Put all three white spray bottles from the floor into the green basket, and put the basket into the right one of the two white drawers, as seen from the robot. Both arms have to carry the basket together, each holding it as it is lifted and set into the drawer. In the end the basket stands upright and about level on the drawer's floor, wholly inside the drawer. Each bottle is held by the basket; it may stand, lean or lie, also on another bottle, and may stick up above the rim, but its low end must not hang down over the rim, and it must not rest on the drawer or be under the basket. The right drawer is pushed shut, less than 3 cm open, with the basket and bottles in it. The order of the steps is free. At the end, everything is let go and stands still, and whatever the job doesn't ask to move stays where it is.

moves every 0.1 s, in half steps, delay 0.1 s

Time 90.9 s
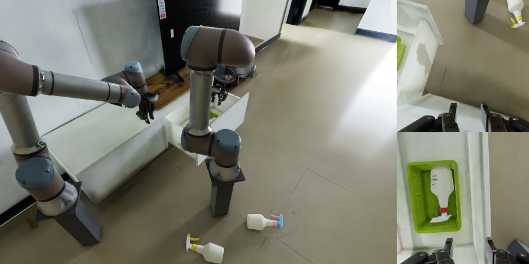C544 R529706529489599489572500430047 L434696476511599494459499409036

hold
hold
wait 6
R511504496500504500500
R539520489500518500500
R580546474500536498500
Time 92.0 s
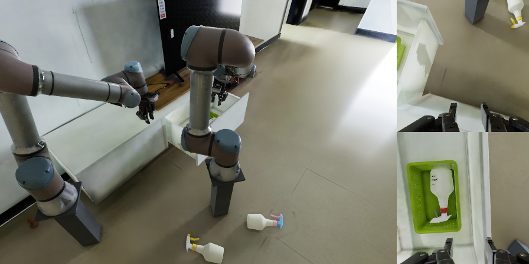C544 R529707529489599489571500430047 L434696476511599494459499409036

R627574450499560496500
R667600423499582496500
R695618389497602493500
R658596405497584495500
R661602377497596493500
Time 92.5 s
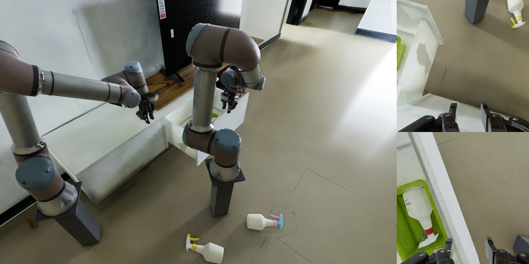C544 R549718521488599492545498411047 L434696476511599494459499409036

R653604351495604493500
R651610318495620493500
R615586350497596495500
R597580337497602495500
R575572333495602495500
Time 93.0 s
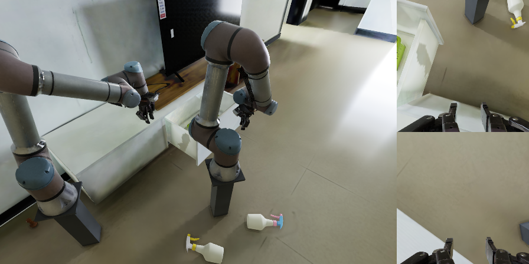C544 R570732502488599496498496400047 L434696476511599494459499409036

R560568328495604495500
R542558335495600495500
R526546356495588495500
R513532393496568497500
R505520430498544498500
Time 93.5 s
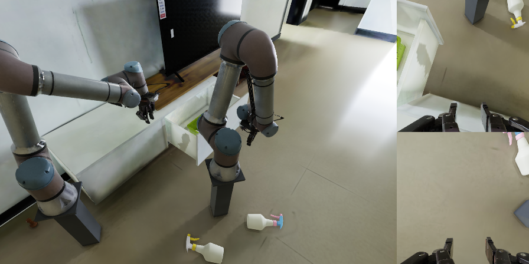C544 R580743476490600500445494416047 L434696476511599494459499409036

R501510460498526500500
R500506480500514500500
R500502490500506500500
R499502494
hold
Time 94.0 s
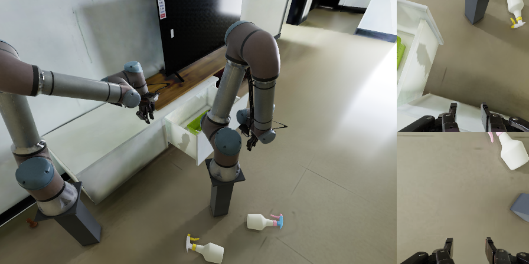C544 R581745470491600500434494426047 L434696476511599494459499409036

hold
hold
R505502497500504500500
R518508491500516500500
R542520479498532500500
R570534462498554500500
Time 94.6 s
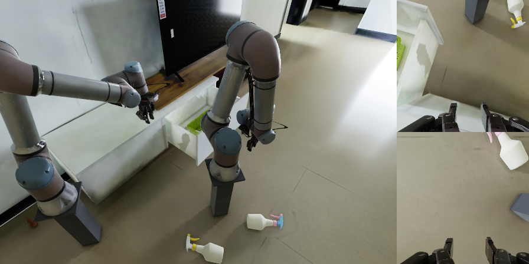C544 R581745469491600500432494427047 L434696476511599494459499409036

R598548443496576497500
R619566416494596497500
R634582390494616497500
R639596361492632497500
R636612334492646497500
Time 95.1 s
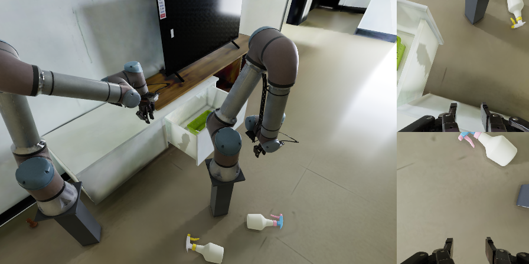C544 R596753460492600502408494461047 L434696476511599494459499409036

R622624309492656497500
R587598347494620497500
R569604334494626497500
R549612322494630497500
R531624304494644497500
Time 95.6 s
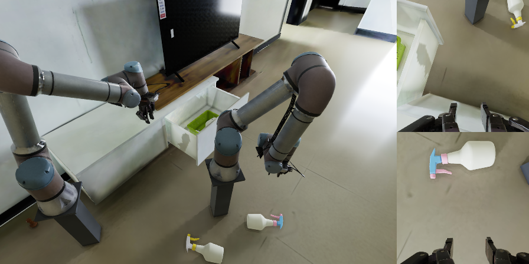C544 R612768438495600503403495525047 L434696476511599494459499409036

R509634294494654497500
R484636296494656497500
R463632310494650499500
R447624332494640499500
R439610357494626499500
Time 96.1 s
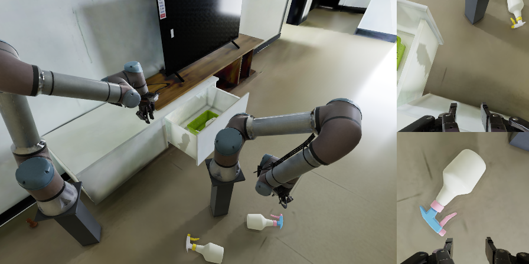C544 R615788406499600502454498589047 L434696476511599494459499409036

R438594385496608499500
R443576412496588499500
R456554439498564500500
R470534462498542500500
R484520479498524500500
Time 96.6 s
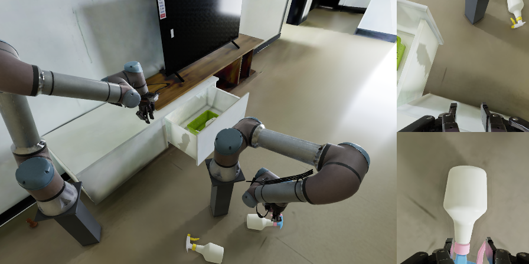C544 R606802389500600500506500600047 L434696476511599494459499409036

R492510488500512500500
R497506493
R498502498
hold
hold
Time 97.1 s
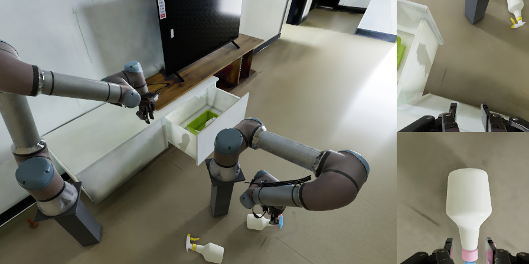C544 R605804387500600499513501599047 L434696476511599494459499409036

hold
R500512502500498500513
R500524502500498500513
R501534504500496500513
R502536502498496500513
R504538503500496500505
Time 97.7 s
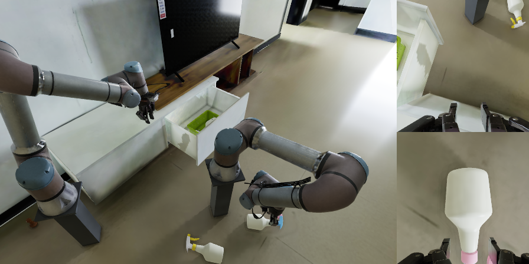C544 R605806388500600500513500599057 L434696476511599494459499409036

R502536502
R502534502
R502530500
R502528500
R502524500
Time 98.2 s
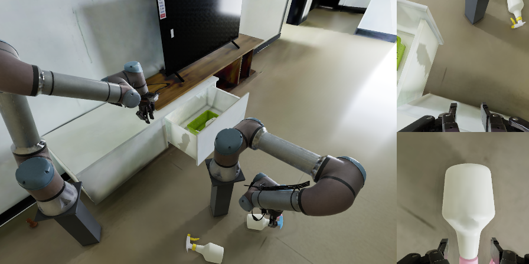C544 R605811388500600500511500599060 L434696476511599494459499409036

R502520500
R502518500
R502518500
R502516500
R502516500
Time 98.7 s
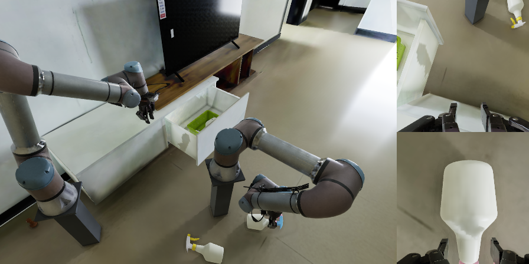C544 R605814388500600500511500599060 L434696476511599494459499409036

R502514500
R502512500
R502512500
R502510500
R502510498
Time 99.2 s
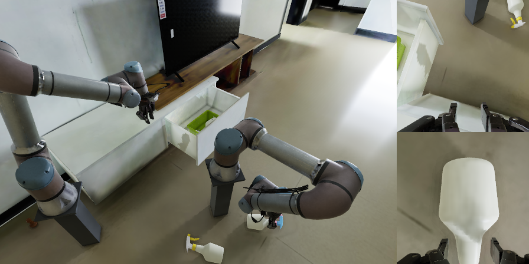C544 R605816388500600500511500599060 L434696476511599494459499409036

R502508498
R502508498
R500508500
R500508500
R500508500
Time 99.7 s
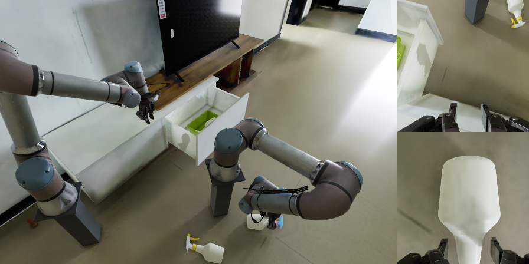C544 R605817388500600500511500599060 L434696476511599494459499409036

R502508498
R502510498
R502510498
R500508498
R500504500
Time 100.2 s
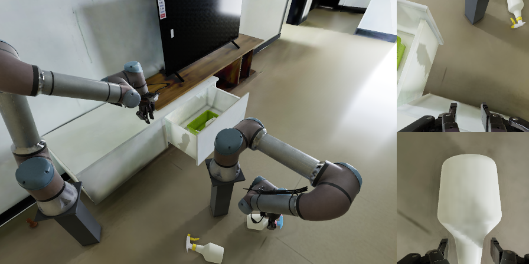C544 R605819388500600500511500599060 L434696476511599494459499409036

hold
hold
hold
R502500498498498500460
R502500498498498500460
R502500498498498500460
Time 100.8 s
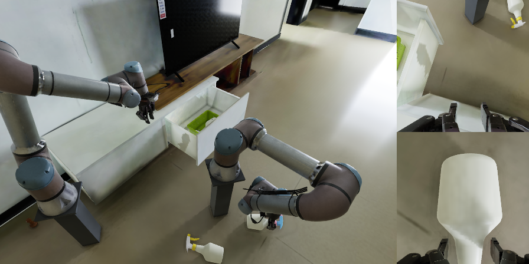C544 R605819388500600500511500599060 L434696476511599494459499409036

R500500500
R500500500500500500460
R500500500500500500464
R500502500500500500471
R500502500500500500471
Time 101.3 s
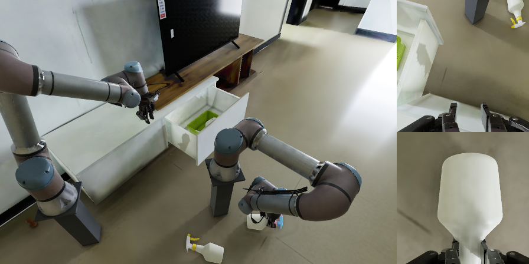C544 R605819388500600499510501599029 L434696476511599494459499409036

R500502500500500500471
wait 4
R500488500
R500476500
R500464500
R500456500
R500452500
R500462500
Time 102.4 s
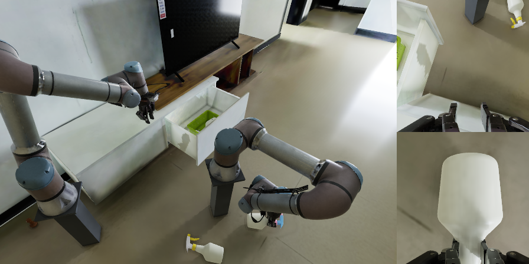C544 R605816388500600499510501599029 L434696476511599494459499409036

R500474500
R500484500
R500492500
R500496500
hold
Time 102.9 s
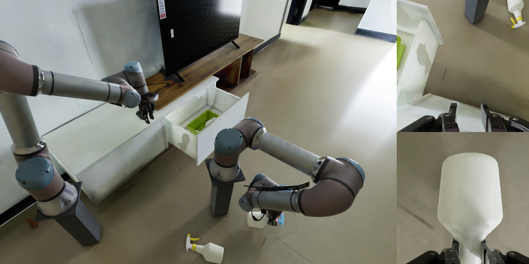C544 R605812388500600499510501599029 L434696476511599494459499409036

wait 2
R506496501
R517486505500496500490
R536470513500492498490
R558450527498486498490
R581428545499480496490
R600404567497474495490
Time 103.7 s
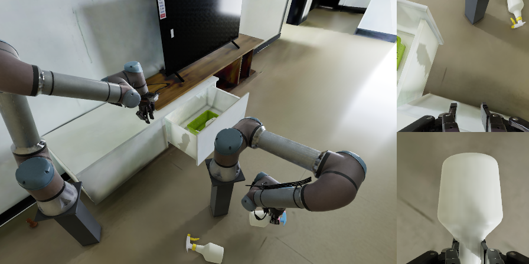C544 R609809390500600499507501600029 L434696476511599494459499409036

R613380596497468495490
R619356627497464493490
R615334663497458493490
R585368635499468494490
R570354663499466494490
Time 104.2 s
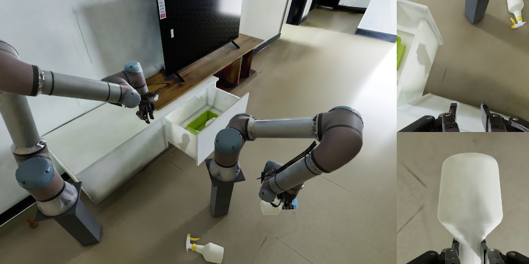C544 R625790404503600498491503600029 L434696476511599494459499409036

R551340690499462494490
R533372656501470494490
R515352688501466494490
R486336711501462492490
R481368673501470494490
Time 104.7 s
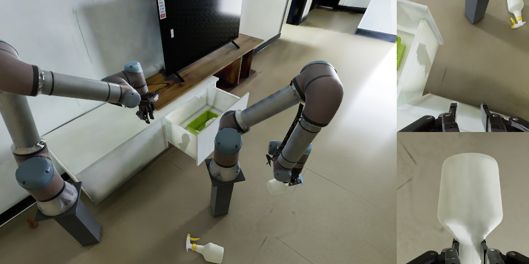C544 R633769429507600498473503596029 L434696476511599494459499409036

R452350695501466494490
R420342705503462494490
R428374662503470494490
R398362670503466494490
R372360668505464495490
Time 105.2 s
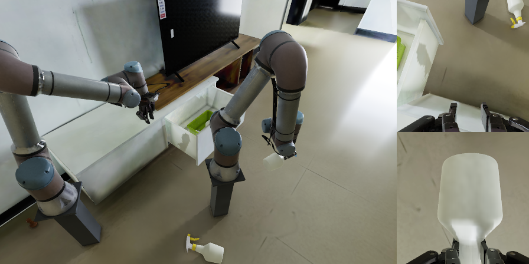C544 R626746458510599501456504590029 L434696476511599494459499409036

R391390631503472496490
R369386631505470495490
R352388620505470497490
R336388610505468497490
R330394597505470497490
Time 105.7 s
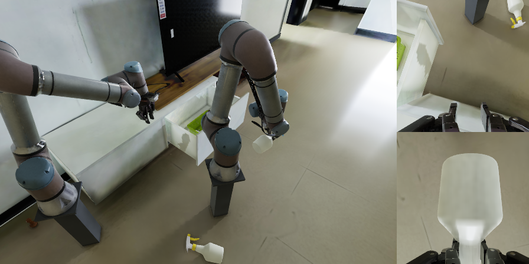C544 R608728479512599505442503582029 L434696476511599494459499409036

R342408577505472497490
R364426557505478497490
R400448537504484499490
R435466521502490498490
R461482511502494500490
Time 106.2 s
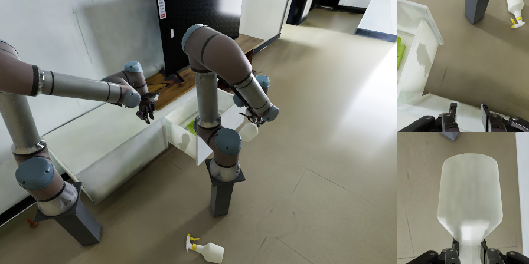C544 R586715491513599509432503573029 L434696476511599494459499409036

R481490507
R491496503
R496498501
hold
hold
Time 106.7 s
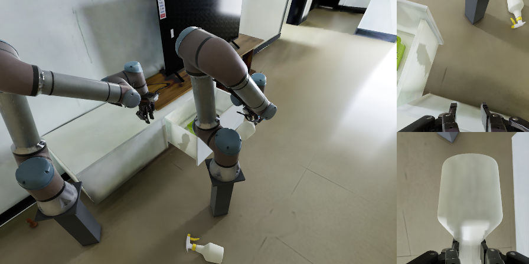C544 R582713491513599509431502572029 L434696476511599494459499409036

hold
R496498513
R484492544500498500490
R463482591500496500490
R436472641500494500490
R397466687500492500490
R355464718500490500490
R375472674500492500490
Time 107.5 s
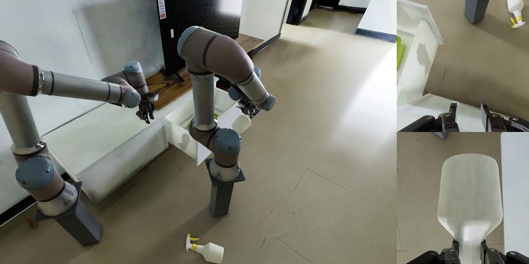C544 R575710506512599510429502570029 L434696476511599494459499409036

R346474675502492500490
R330478662502492498490
R322482651502492498490
R346486620502494498490
R388492581
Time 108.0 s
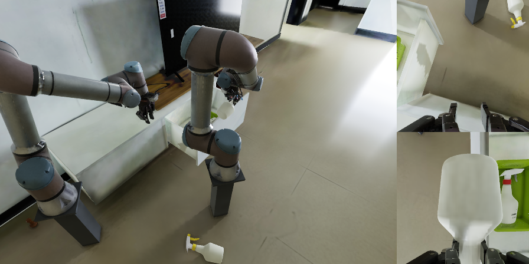C544 R552706533512599511426501567029 L434696476511599494459499409036

R430496548
R463498526
R483500513
R493500507
hold
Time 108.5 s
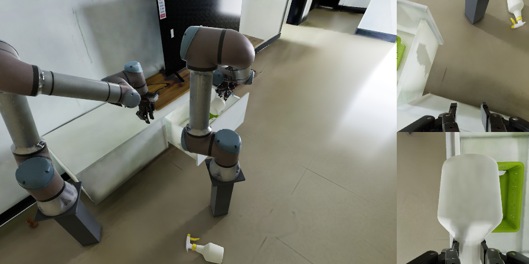C544 R541705541512599512425501566029 L434696476511599494459499409036

hold
hold
R504502499
R504502499
R502502498
R502500498
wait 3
R497510508
R480536531
R456578563
R424624594502498500490
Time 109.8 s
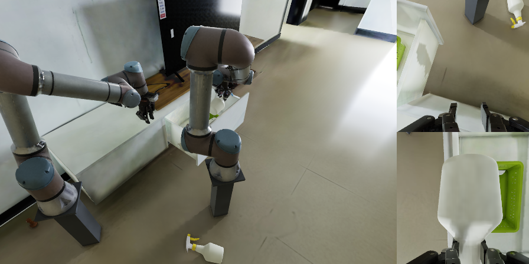C544 R540707542512599512425502566029 L434696476511599494459499409036

R392670613
R367704614
R391668586
R386674571
R393664554
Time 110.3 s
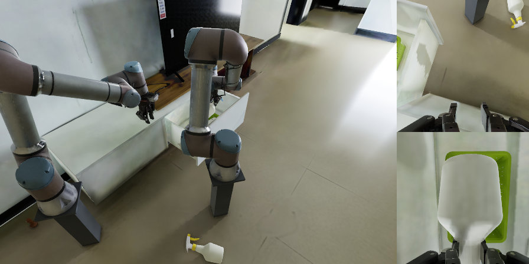C544 R526730557512598512425501566029 L434696476511599494459499409036

R408640538
R435600525
R459562515
R479534506
R489516504
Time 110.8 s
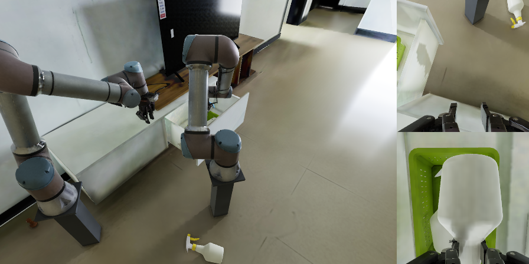C544 R514748563512598512424501566029 L434696476511599494459499409036

R494508501
R496504501
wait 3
R500512500502498500490
R500524500
R500536500
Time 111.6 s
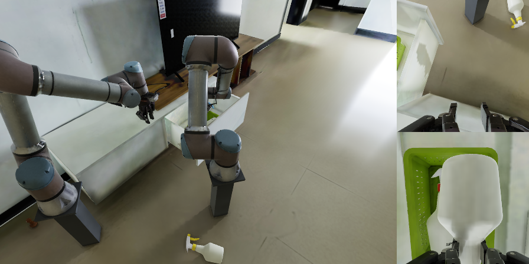C544 R513750563512598513424501565029 L434696476511599494459499409036

R500538498
R500540498
R500544498
R500546498
R500540498
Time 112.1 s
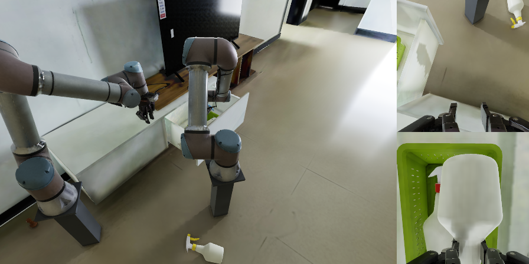C544 R513756563512598513424500565029 L434696476511599494459499409036

R500542500
R500542500
R500546500
R500540500
R500538500
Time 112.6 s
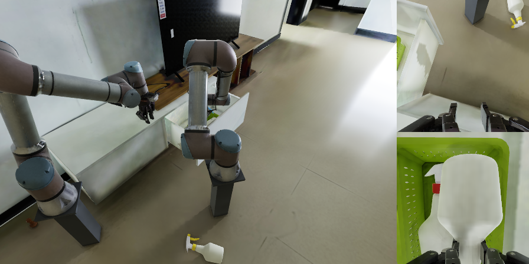C544 R513762563512598513424500565029 L434696476511599494459499409036

R500536500
R500532500
R500528500
R500524500
R500520500
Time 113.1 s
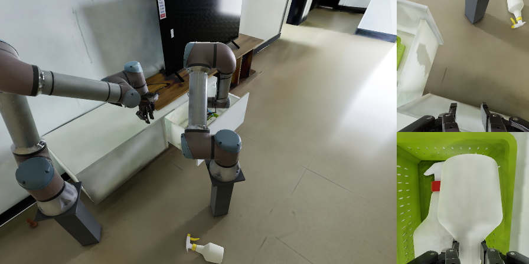C544 R513767563512598513424500565029 L434696476511599494459499409036

R500514500500500500518
R500508500500500500518
R500506500498500500518
R500504498498500500518
R500504498498500500518
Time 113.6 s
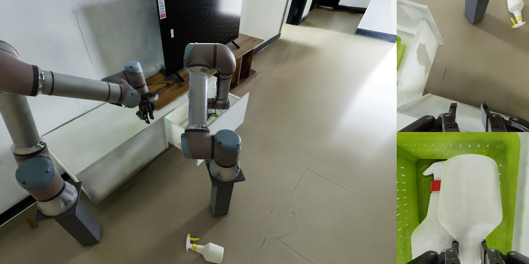C544 R513769563512598513424500565037 L434696476511599494459499409036

hold
hold
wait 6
R500486500
R500474500
R500462500
